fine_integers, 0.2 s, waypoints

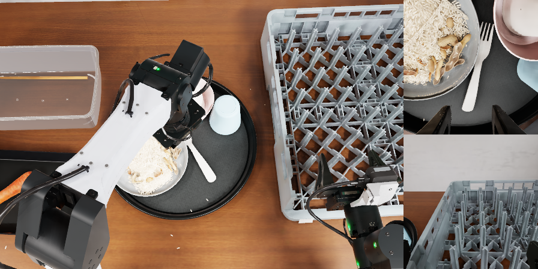R 245 -235 182, 100 7 -6, 7 -100 -3, 94. L 325 82 130, 8 -6 -99, 67 -73 10, 33. Camera 24 43 888, 36 -1 -93, -2 -100 0
24536,-23509,18235,-22340,-442,-21006,9360,32461,8166,12972,28468,11092,851,3326

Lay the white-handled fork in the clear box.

24535,-23510,18255,-22321,-436,-21022,9360,30516,5516,11749,29639,9384,480,3416
